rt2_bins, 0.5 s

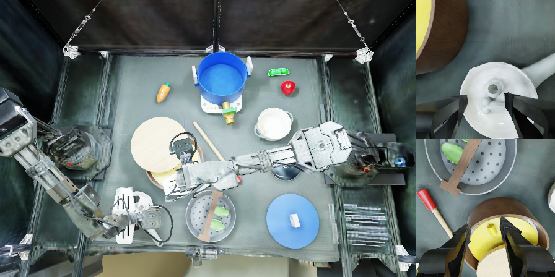R -123 60 136, 6 3 -100, -30 95 1, 39. L -187 239 78, 24 -17 -96, -97 -4 -24, 40. Camera -211 12 924, 29 1 -96, 2 -100 0

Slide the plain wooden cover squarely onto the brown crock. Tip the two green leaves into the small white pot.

0 93 105 124 125 134 59 95 128 128 128 128 128 128 88
